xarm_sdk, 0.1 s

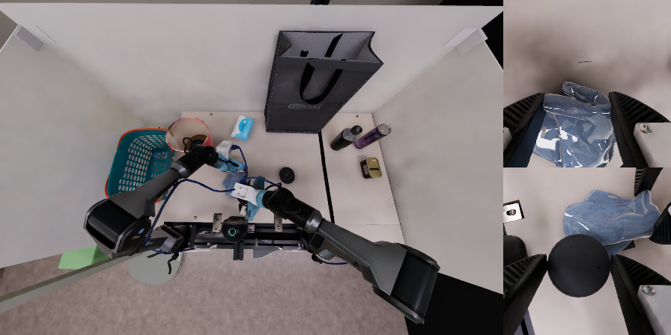R 165 2 80, 14 44 -89, 96 -30 0, 73. L 290 50 42, 5 -36 -93, -20 -92 35, 69. Camera 110 -25 690, 28 0 -96, 1 -100 0
right.set_servo_cartesian([164.6, 2.1, 79.7, -179.9, -27.7, 72.7])
right.set_gripper_position(662)
left.set_servo_cartesian([289.5, 49.6, 41.9, 159.6, -6.6, -9.6])
left.set_gripper_position(624)

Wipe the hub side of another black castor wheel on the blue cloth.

right.set_servo_cartesian([162.0, 0.4, 58.2, -179.3, -26.8, 72.7])
right.set_gripper_position(495)
left.set_servo_cartesian([291.0, 51.5, 37.0, 160.4, -6.1, -9.8])
left.set_gripper_position(409)
